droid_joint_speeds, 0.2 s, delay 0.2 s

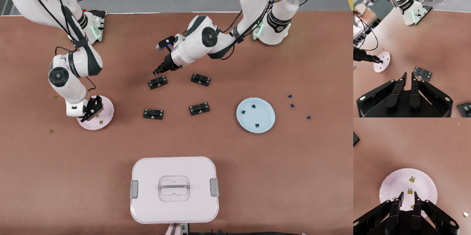R joints 23 18 -8 -138 5 155 -33, 476 -401 35, -1 -1 -100, 71 -71 0, 35. L joints -19 31 -44 -121 -30 169 113, 316 -88 148, -11 -60 -79, -70 61 -37, 18. Camera 869 28 1034, -35 -3 -94, -1 100 -2

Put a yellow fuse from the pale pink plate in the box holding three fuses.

[0.00, 0.02, 0.01, 0.00, 0.01, 0.01, 0.00, 0.61, 0.00, 0.00, 0.00, 0.00, 0.00, 0.00, 0.00, 0.80]
